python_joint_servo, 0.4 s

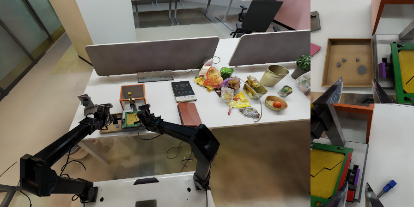R joints 45 101 69 -13 25 24, 389 -24 124, 75 15 -64, 17 -98 -3, 23. L joints -21 85 63 -28 -15 -16, 388 206 143, 64 2 -77, 3 -100 0, 45. Camera -89 -68 831, 64 -3 -77, -9 -100 -3
right.servo_j([0.782, 1.759, 1.202, -0.218, 0.440, 0.418])
right.gripper.move(0.023)
left.servo_j([-0.361, 1.478, 1.098, -0.497, -0.263, -0.287])
left.gripper.move(0.045)

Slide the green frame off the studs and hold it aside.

right.servo_j([0.688, 1.694, 1.145, -0.128, 0.184, 0.169])
right.gripper.move(0.024)
left.servo_j([-0.520, 1.601, 1.201, -0.515, -0.359, -0.422])
left.gripper.move(0.046)
